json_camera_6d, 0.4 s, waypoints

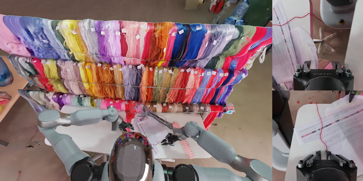R 199 408 1051, -53 55 65, -4 -77 63, 14. L -50 330 1130, 42 57 70, -91 27 32, 62. Camera 1076, 0 -63 -77
{"right": {"position": [0.199, 0.408, 1.051], "rotation": [-0.848, -0.311, -0.429, -0.035, -0.775, 0.631], "gripper": 0.014}, "left": {"position": [-0.050, 0.330, 1.130], "rotation": [0.005, 0.774, -0.633, -0.908, 0.268, 0.322], "gripper": 0.062}}

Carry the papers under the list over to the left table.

{"right": {"position": [0.200, 0.410, 1.052], "rotation": [-0.850, -0.309, -0.426, -0.036, -0.772, 0.634], "gripper": 0.014}, "left": {"position": [-0.047, 0.329, 1.126], "rotation": [-0.007, 0.775, -0.632, -0.905, 0.264, 0.333], "gripper": 0.062}}
